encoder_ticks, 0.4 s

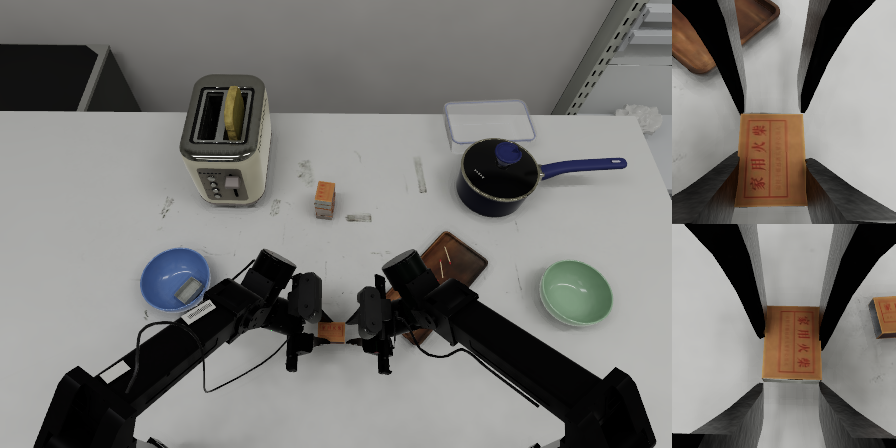R joints 37 96 64 -33 -34 -44, 244 -10 60, 0 67 -74, 100 -1 -1, 32. L joints -32 88 57 -30 35 52, 244 39 62, -2 -69 -72, -100 2 2, 37. Camera -14 23 902, 50 0 -87, 0 -100 1
2471,3143,2771,1677,1664,1542,32,1679,3055,2694,1705,2449,2640,37

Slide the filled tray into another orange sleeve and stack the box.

2475,3147,2774,1678,1668,1547,31,1681,3055,2694,1703,2449,2639,35
